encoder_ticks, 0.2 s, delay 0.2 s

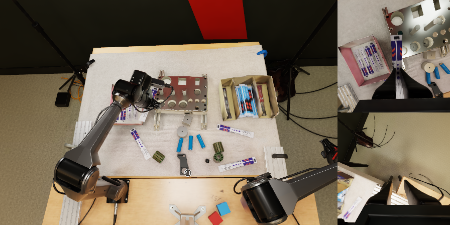R joints -68 59 -48 65 0 -1, 91 -506 163, 13 -29 -95, -92 -40 0, 28. L joints -21 88 -71 64 -1 -4, 332 154 157, 24 -8 -97, -33 -94 0, 8. Camera -38 -1 955, 38 8 -92, 0 -100 -8
1274,2717,1504,2791,2047,2032,28,1810,3048,1238,2780,2042,2008,8

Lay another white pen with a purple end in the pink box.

1274,2717,1504,2791,2047,2032,29,2010,3110,1289,2680,2048,2043,0
